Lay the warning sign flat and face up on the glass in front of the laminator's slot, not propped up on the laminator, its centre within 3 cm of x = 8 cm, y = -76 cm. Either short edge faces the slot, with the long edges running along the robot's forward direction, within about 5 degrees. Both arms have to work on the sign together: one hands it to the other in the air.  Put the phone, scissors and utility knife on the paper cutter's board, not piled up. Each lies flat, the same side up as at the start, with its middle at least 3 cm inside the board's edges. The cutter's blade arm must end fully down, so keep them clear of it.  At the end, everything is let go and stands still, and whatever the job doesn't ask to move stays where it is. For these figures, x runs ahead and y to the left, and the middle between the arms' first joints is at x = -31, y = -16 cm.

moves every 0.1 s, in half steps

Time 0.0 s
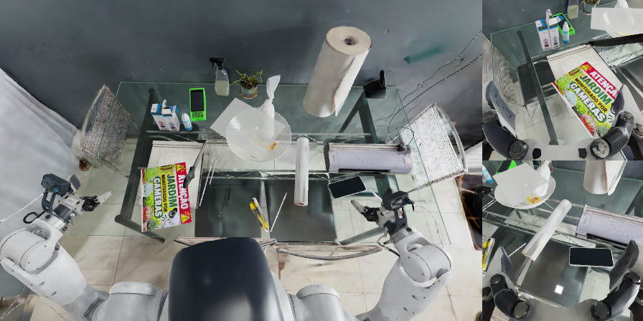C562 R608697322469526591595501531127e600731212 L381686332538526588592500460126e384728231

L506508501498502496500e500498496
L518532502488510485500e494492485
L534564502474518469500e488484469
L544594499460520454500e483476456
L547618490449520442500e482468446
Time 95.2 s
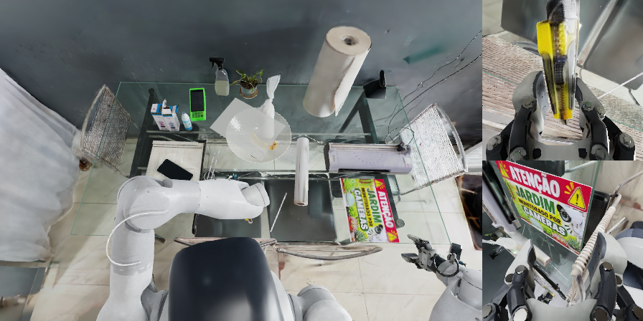C562 R659744285487577562497563422070e608703195 L500741323489597521589500545034e444633296

L489494507
hold
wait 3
L489498513502498500490e496496498
L459496545506494499490e478490499
L412490587512488501490e453482495
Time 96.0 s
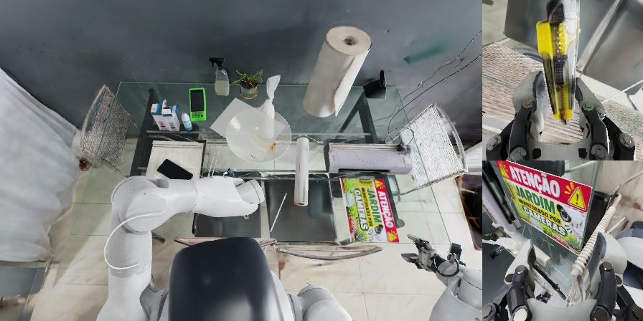C562 R659744285487577562497563422070e608703195 L494740330489596524589498546034e441631294

L363486615514482500490e431476492
L319482620514478500490e414472484
L285484604510478503490e401474478
L265490572504478504490e396478470
L260502534498480502490e395484464
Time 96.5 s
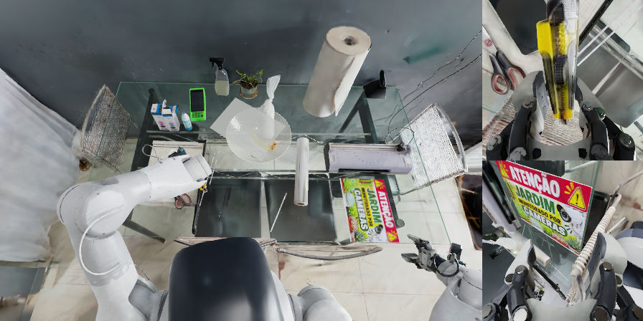C562 R659744285487577562497563422070e608703195 L446736354484594531581494558034e419625290

L272514497492482501490e399492460
L300524463486484498490e408498458
L338530445485486496490e423502463
L383528445488490497490e442504469
L433518460490494497490e465504480
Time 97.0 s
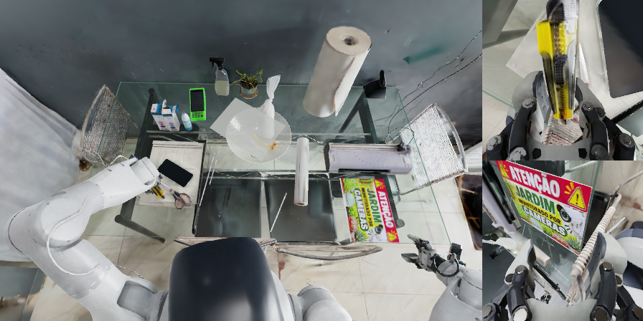C562 R659744285487577562497563422070e608703195 L406742345483597519575500566034e400625281

L476506483e485502492
L494500497
hold
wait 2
L500510500
L500518500
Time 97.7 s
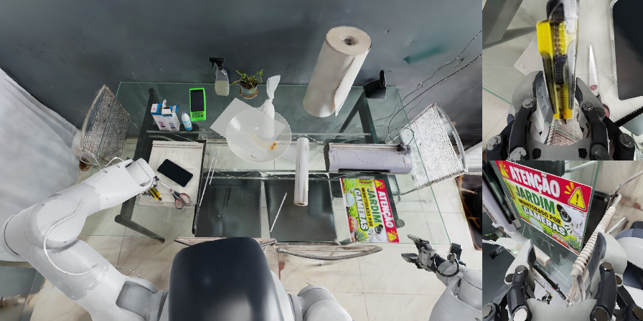C562 R659744285487577562497563422070e608703195 L404744344483597518574500567034e399625281

L502538496
L504550496
L503552494
L502546498
L502528500
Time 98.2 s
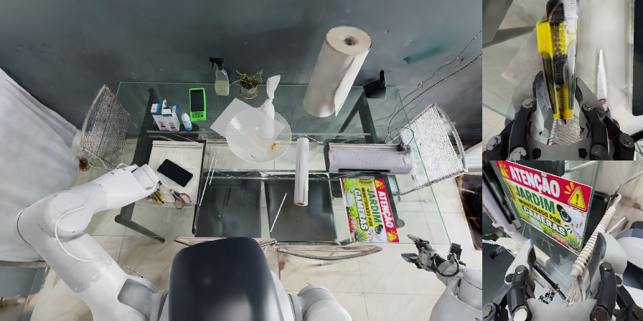C562 R659744285487577562497563422070e608703195 L404754343483597518574500567034e398630286

L502516500
L502506502500500500514
L500502500500500500514
L500500502500500500513
hold
